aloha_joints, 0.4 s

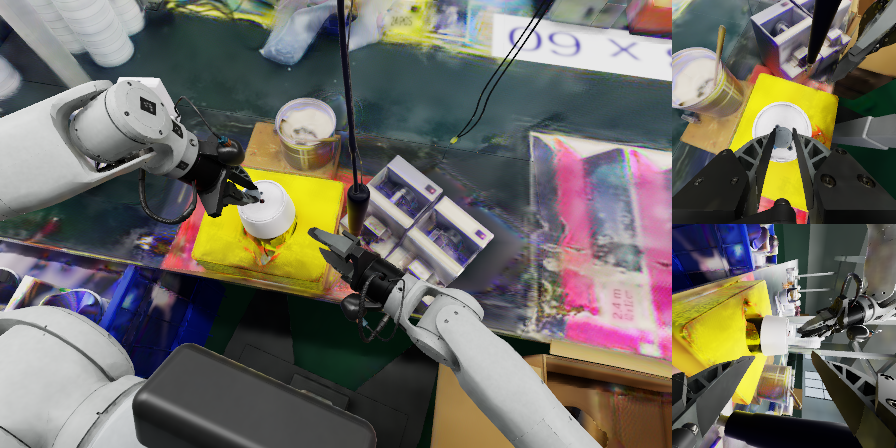R joints -67 -36 26 -117 -51 -16 -1, 308 81 185, 25 95 -19, 5 18 98, 81. L joints 120 -4 -112 -123 -46 48 -43, 344 227 205, 24 -42 -88, -86 -51 1, 25. Camera 115 -32 818, 35 14 -93, 38 -92 0
[2.091, -0.070, -1.962, -2.155, -0.809, 0.829, -0.759, 0.31, -1.168, -0.628, 0.453, -2.048, -0.889, -0.279, -0.010, 0.98]

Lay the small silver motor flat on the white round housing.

[2.131, 0.099, -1.904, -2.131, -1.005, 0.725, -0.581, 0.00, -1.168, -0.628, 0.453, -2.048, -0.889, -0.280, -0.010, 1.00]
